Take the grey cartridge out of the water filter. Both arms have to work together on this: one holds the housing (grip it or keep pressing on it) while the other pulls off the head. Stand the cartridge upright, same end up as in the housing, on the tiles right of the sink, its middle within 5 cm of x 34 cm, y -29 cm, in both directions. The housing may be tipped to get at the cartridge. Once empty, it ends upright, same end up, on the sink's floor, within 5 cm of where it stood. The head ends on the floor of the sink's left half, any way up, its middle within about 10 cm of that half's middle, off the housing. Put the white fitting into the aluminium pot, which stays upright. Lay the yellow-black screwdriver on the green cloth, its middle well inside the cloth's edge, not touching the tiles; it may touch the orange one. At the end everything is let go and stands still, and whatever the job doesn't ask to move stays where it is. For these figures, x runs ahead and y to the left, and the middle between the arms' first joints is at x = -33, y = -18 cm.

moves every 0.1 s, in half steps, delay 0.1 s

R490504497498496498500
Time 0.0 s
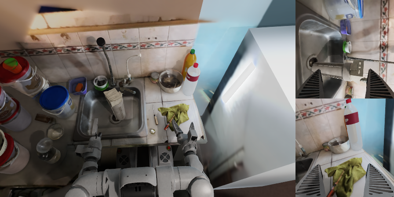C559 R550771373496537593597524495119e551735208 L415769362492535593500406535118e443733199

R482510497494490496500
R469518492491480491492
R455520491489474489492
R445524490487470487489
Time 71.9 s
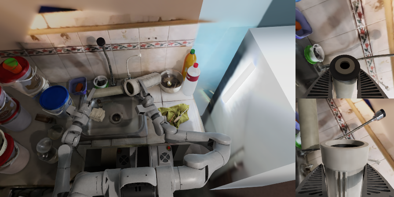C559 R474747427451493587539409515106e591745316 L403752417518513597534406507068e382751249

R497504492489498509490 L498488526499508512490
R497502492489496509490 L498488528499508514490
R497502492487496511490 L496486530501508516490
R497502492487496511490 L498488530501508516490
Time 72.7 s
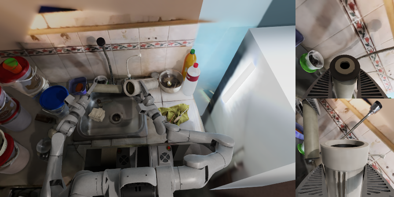C559 R473747424448501585552421532106e593744314 L402750428525521595555416504068e372742262

R479502490483494515490 L503486510500512522490
R470504496481494519490 L510490505498514524490
R468502496481494517490 L508488505500512524490
R468504496481494517490 L508488505500512522490
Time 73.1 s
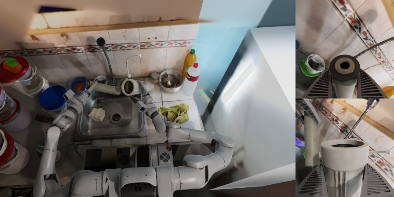C559 R469748423445506583559432543106e592745315 L402749430529526592568427499068e367734267

R468500498481494517490e480518503 L510492503498512522490
R464502497479494518490 L508490503498512524490
R474508494485496511490 L506490502501508516490
R474506494487494511490 L506490504501508516490
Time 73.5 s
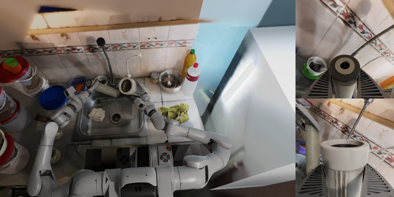C559 R464748423442510581564445553106e588748316 L404748430531532589578438495068e364727271

R470502498483494515490 L508494503499512520490
R466500498481494519490 L508488503498512522490
R474500496487496513490 L504488504501508516490
R478500496487496511490 L504490504501508514490
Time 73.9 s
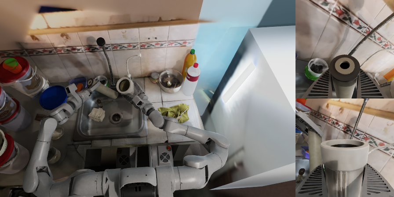C559 R459749423439513578567457560106e586749317 L405748431533537587585448490068e362720274

R476500496485496513490 L504492502499508516490
R474498498487494513490 L504488502499508516490
R474500496487494513490 L504488502501508516490e499486516
R480500499489496509490 L504490502501506512490e499496514
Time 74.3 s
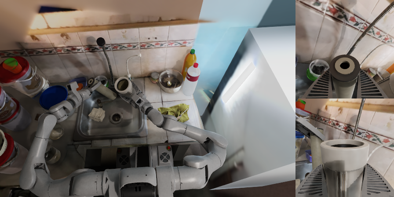C559 R456749423436515575569467565106e583751318 L405747431533541585590458486068e361716277

R480498497489496509490 L508490503499506510490
R480498497489496509490 L508492503499508512490
R482496499491498509490 L502488502501508512490
R482496497491498509490 L502488502501506510490e501502514
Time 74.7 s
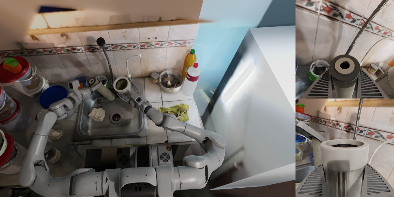C559 R453749423434517573569476568106e581752319 L407747431533545583592465482068e361713279

R484496497493496508490 L502492502499504510490e503508514
R484498499493496508490 L506492502499504508490
R486498499493498508490 L504490502501504508490
R484494497493498508490 L504492502499508514490
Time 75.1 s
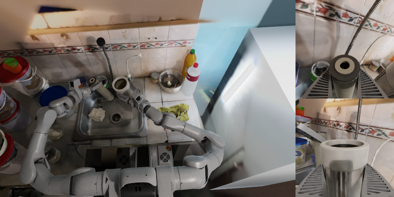C559 R451750423433518572569481570106e580752320 L407747432532547582594471479068e361713282

R486496497491496507490 L508492501499510518490
R486496499491496507490 L502480506501510520490e502492526
R486496499493498508490e486510497 L506482504501510518490e502502524
R488492497498498506490e490510495 L514484503501512518490
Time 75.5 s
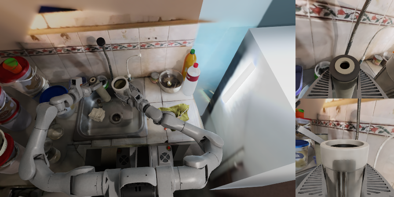C559 R449750423431518570569488571106e578753320 L407747432531553579595483474068e361710285

R492500493 L512484505500512522490
R496500496 L508482505501510518490
R496498498 L506476504501508514490
R496498498 L504484502501508514490
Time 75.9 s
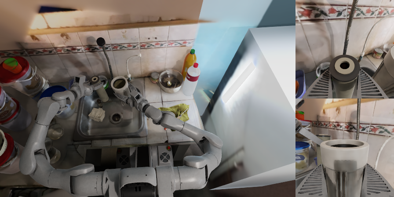C559 R448749423431518570569489571106e577754320 L409746433529557576594495467068e361707290

L504486502501506508490
L502488502
L502496500
L500498498
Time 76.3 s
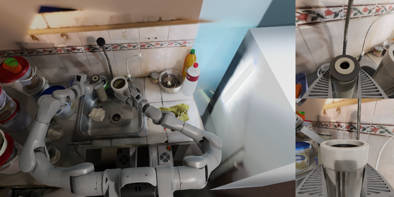C559 R448749423430518569569490572106e577754320 L409745433529558576594500465068e361705292

hold
R492508499 L504498504
R486518497498500502490 L507500513500502500490
R480528493 L507498517
R486520495 L505494512
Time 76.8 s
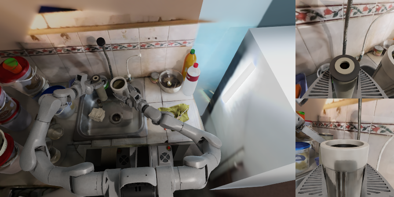C559 R446751423430517569569490572106e576755319 L410745434529559575593500464068e362705293

R486518495498500502490 L505496512502504500490
R484522495496500504490 L507498515e501490510
R480530493 L507494519
R480528493498500502490 L505488520502502498490
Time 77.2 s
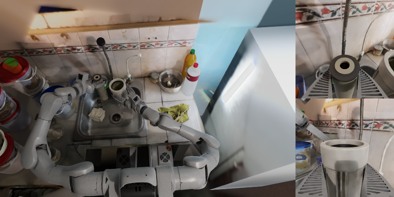C559 R443755422430518569569493572106e573757318 L411746437530559575593500462068e362705296

R480526493496500502490 L507490521
R480526493496500504490 L509490521502504498490
R482524495 L509494517
R484528493 L509492517
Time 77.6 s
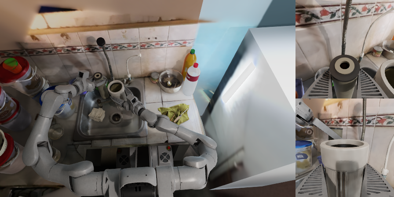C559 R440759421430517569569495572106e571759317 L412746440532559574592500460068e363705299

R484528493498500502490 L513494517502504498490
R484532493 L513496517e503490512
R484532493496498502490 L511492519
R484530493 L509486521504502500490
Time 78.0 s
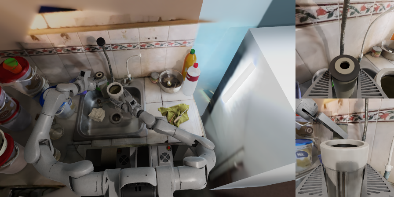C559 R437765421430517569570497572106e568761315 L414747442534559573591500458068e364704302

R484530493e483514485 L509490521
R484530493498500502490e481516483 L513494517502504498490
R486526493 L511494515
R490526493 L515494513
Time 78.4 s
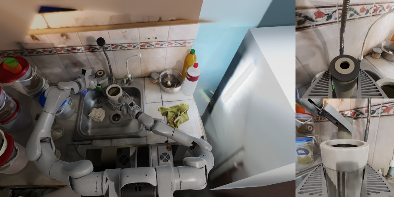C559 R435770420429518569570498572106e565763313 L415746446535558573590500457068e365704304

R490532493 L523494512502504498490
R492534495498498502490 L523496512
R492532495 L523494512
R494534496 L525496512
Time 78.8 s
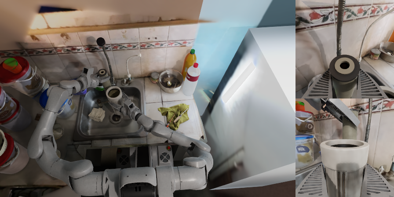C559 R434775420429517568569499572106e564764312 L419746448537558573589500455068e366704307

R492534493 L523500510500502500490e505492512
R492534493 L525500510e503490512
R494524494 L513486511504502498490
R496520494 L519488509
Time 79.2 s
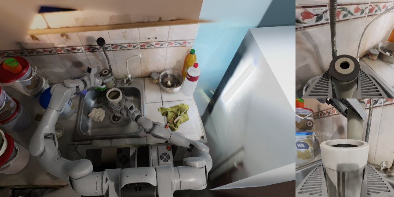C559 R433781420429517568569499572106e563765310 L424747449537558573589500454068e367704310

R496520496 L528496504
R496524494 L534500502
R496524494 L536500501500504500490
R496524494 L536498503
